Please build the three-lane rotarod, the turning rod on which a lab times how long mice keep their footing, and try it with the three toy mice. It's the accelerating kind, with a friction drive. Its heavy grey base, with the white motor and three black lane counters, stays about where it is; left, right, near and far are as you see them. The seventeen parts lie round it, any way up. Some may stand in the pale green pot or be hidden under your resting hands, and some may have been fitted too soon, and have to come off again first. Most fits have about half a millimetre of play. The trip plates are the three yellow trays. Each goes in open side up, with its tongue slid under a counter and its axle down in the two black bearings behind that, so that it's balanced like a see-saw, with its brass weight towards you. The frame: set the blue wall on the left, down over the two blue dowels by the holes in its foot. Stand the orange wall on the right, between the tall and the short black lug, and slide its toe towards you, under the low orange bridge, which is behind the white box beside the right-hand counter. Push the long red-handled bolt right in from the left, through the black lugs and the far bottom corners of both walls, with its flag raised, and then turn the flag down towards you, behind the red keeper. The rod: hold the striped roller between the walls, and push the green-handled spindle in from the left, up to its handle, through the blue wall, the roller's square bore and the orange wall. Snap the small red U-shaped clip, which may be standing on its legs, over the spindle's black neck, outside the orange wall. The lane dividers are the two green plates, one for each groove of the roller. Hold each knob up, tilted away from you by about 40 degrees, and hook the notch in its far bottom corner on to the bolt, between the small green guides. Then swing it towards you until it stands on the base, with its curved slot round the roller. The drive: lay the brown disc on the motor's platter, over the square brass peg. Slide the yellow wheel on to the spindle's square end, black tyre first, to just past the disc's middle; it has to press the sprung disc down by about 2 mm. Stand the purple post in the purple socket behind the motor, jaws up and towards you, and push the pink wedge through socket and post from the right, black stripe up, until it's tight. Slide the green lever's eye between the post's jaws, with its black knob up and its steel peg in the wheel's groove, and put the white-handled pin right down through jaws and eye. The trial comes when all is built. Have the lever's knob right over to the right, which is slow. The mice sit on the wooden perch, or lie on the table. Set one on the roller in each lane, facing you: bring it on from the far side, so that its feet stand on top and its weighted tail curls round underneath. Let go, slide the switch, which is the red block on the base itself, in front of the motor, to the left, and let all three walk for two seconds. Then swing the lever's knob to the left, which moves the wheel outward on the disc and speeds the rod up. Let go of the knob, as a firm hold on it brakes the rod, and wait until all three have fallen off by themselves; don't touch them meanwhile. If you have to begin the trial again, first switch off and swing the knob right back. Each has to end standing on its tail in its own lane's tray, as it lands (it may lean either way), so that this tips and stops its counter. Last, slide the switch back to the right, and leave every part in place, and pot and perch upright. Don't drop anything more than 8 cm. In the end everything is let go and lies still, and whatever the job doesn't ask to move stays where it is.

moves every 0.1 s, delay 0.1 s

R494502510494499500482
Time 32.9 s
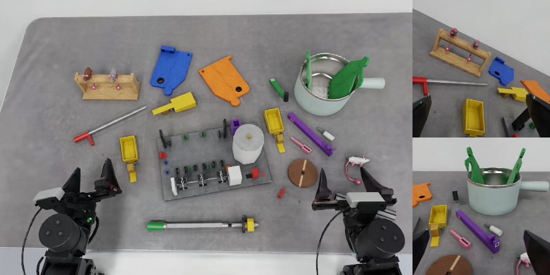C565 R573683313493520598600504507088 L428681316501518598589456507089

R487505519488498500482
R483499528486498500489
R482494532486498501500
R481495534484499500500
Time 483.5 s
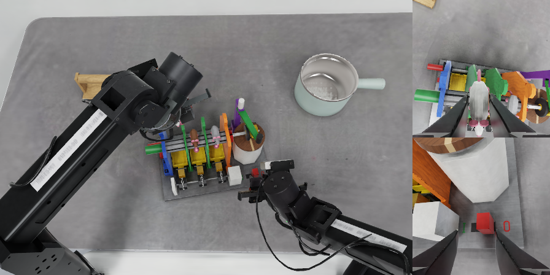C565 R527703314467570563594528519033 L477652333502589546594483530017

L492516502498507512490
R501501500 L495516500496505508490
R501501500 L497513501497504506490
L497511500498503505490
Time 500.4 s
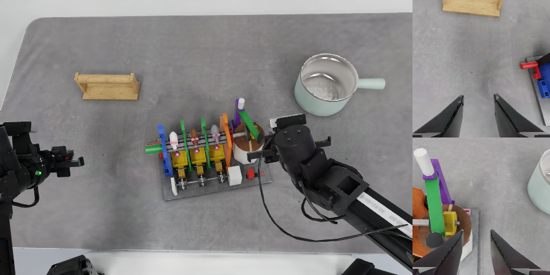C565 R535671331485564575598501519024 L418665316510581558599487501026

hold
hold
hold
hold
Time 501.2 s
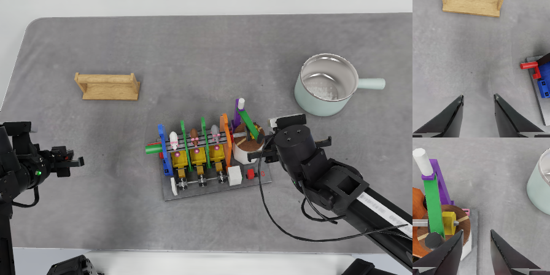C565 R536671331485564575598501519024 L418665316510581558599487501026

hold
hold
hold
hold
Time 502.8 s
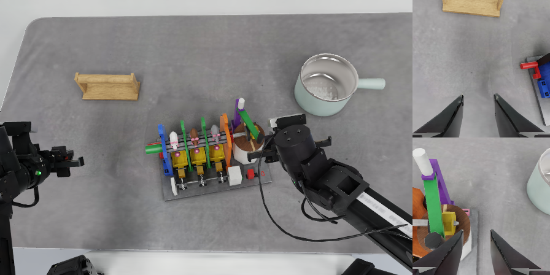C565 R536671331485564575598501519024 L418665316510581558599487501026

hold
hold
hold
hold
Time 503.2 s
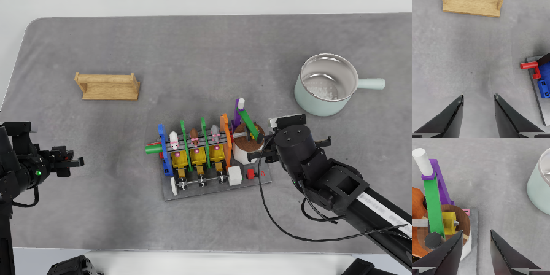C565 R536671331485564575598501519024 L418665316510581558599487501026

hold
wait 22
R495500499
R490500498
R489499498
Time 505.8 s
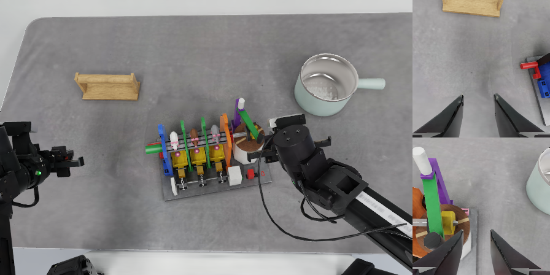C565 R535672331486565575598499519024 L418665316510581558599487501026

R490497498
R493498498
R494498498
R493498498
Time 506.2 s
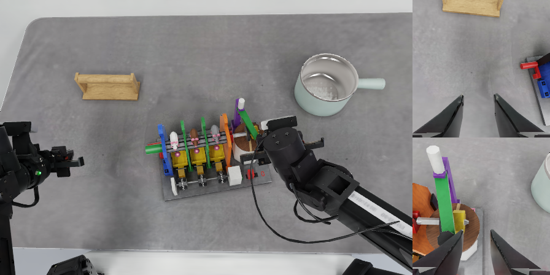C565 R532672330486565575598499519024 L418665316510581558599487501026

R493498498
R492498497
R491499497
R491499497
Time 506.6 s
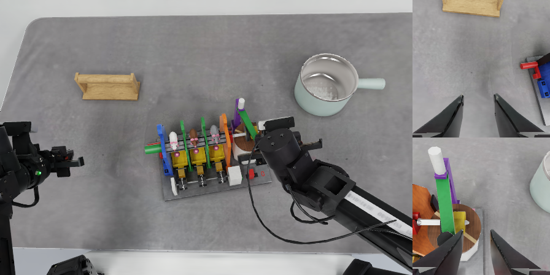C565 R531672329488564576598498517024 L418665316510581558599487501026

R489499497499498502500
R488499497499498503500
R488500497499498503500
R488499497499499503500
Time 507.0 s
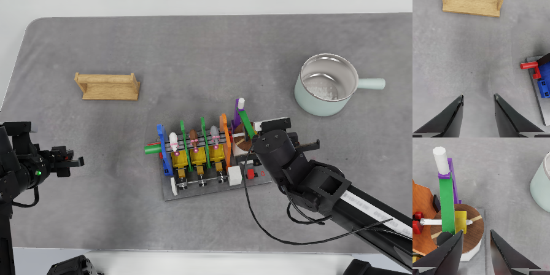C565 R530671329489564576599497517024 L418665316510581558599487501026

R488499497499498503500
R488499497499498503500
R488499497
R488499498
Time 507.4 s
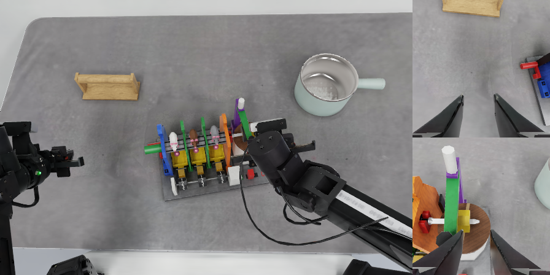C565 R527672328488564576598498517024 L418665316510581558599487501026

R488499498
R489499498
R489499498
R489498499
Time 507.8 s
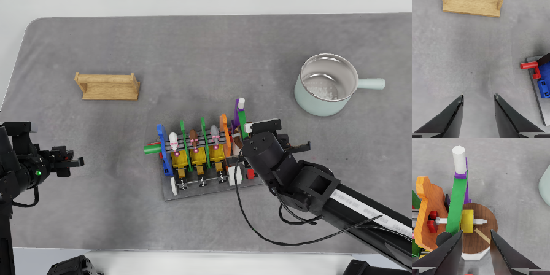C565 R525672328488565575598498518024 L418665316510581558599487501026

R489498499
R489499499
R489499499
R491499499
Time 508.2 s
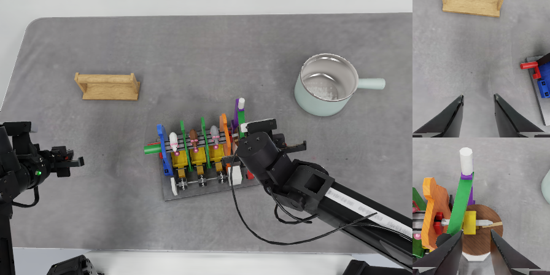C565 R523672328488565575598498518024 L418665316510581558599487501026

R493499499
R501498500
R509498502
R508494495
